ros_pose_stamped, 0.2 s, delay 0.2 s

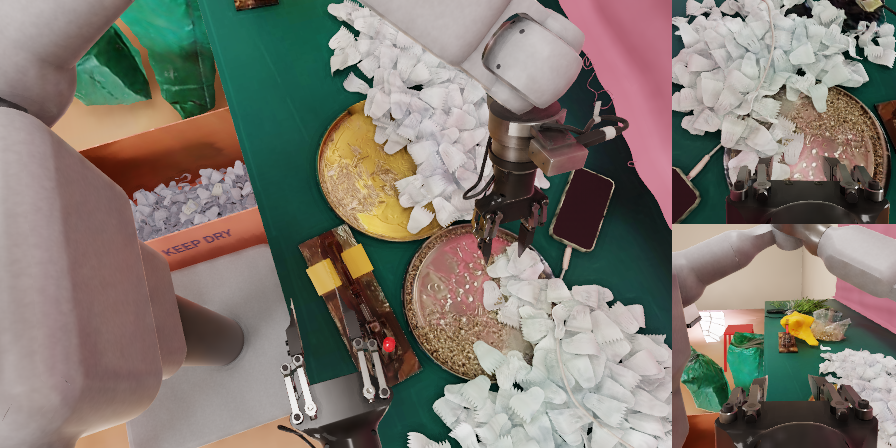R 268 -97 303, 6 97 -25, 100 -6 -1, 45. L 558 -90 114, -2 -53 -85, -100 6 -2, 52. Camera 268 -161 744, 10 30 -95, 95 -32 0
right_pose: {position: {x: 0.2685, y: -0.0970, z: 0.3027}, orientation: {x: -0.578, y: -0.542, z: -0.443, w: 0.420}}
right_gripper: {position: 0.0453}
left_pose: {position: {x: 0.5578, y: -0.0896, z: 0.1139}, orientation: {x: 0.658, y: -0.701, z: 0.194, w: 0.195}}
left_gripper: {position: 0.0517}

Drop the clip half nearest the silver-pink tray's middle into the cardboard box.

right_pose: {position: {x: 0.2685, y: -0.0970, z: 0.3027}, orientation: {x: -0.578, y: -0.542, z: -0.442, w: 0.420}}
right_gripper: {position: 0.0450}
left_pose: {position: {x: 0.5519, y: -0.0977, z: 0.0631}, orientation: {x: 0.739, y: -0.619, z: 0.205, w: 0.170}}
left_gripper: {position: 0.0364}
